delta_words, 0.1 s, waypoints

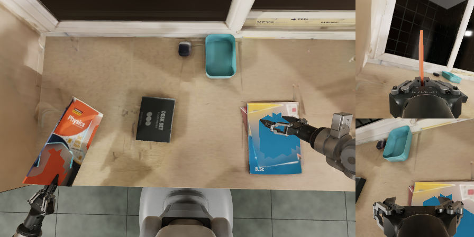R 302 804 101, -44 79 43, 90 41 16, 101. L -433 758 -98, 39 3 92, 89 -28 -37, 6. Camera 905, -3 99 12, 100 4 0

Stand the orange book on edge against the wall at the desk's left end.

R right 8 down 12 away 12 tipnear 1 cw 2 tipright 6 open 1 L left 50 down 20 tipaway 1 ccw 9 tipleft 4 close 6
